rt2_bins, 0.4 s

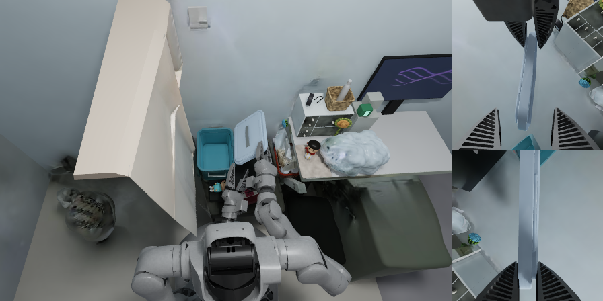R 511 -187 319, 98 -9 -15, 17 71 68, 26. L 456 -80 206, 93 -26 27, -5 -79 -61, 75. Camera -128 21 1352, 52 -3 -86, -5 -100 1

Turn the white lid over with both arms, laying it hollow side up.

0 129 131 132 127 134 122 255 143 124 149 143 102 164 115
